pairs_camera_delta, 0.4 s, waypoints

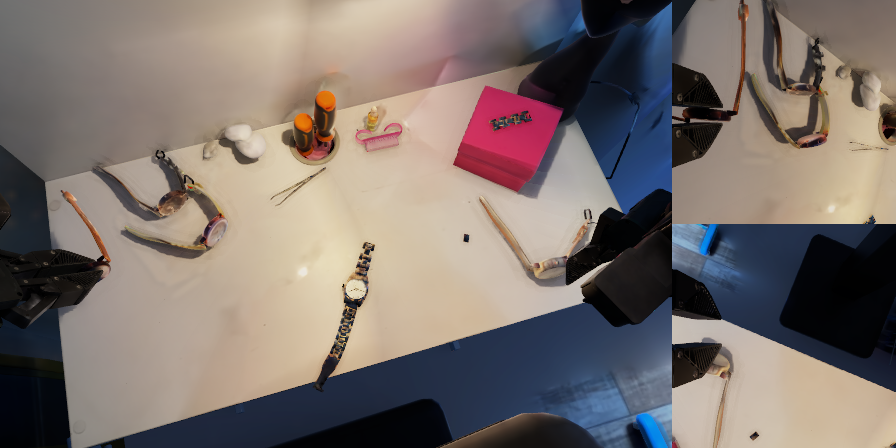R 295 70 622, -8 39 92, -61 -75 27, 22. L -298 60 630, 36 -2 93, 67 70 -25, 13. Camera 698, 0 -34 -94

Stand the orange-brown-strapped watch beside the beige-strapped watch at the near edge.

R: position x=+0 y=+0 z=+0 rotation rx=+0.0 ry=+0.0 rz=-0.1 grip=+1 | L: position x=+150 y=-5 z=+0 rotation rx=+0.5 ry=+2.6 rz=+6.3 grip=-13
